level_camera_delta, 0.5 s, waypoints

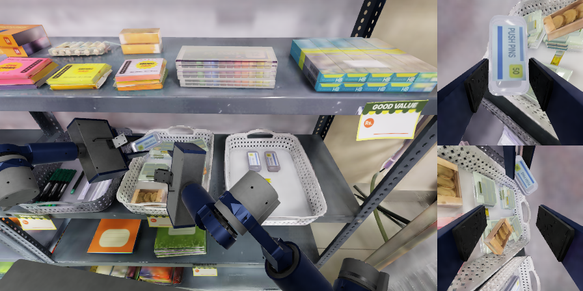R -123 400 371, -40 45 80, 15 -82 54, 59. L -241 424 472, 45 55 70, 47 52 -71, 44. Base. Head 10 42. Camera 552, 0 67 75, 100 0 0

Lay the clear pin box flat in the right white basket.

R500500500500500500499 L551496457535575530456 B500500500 E500499
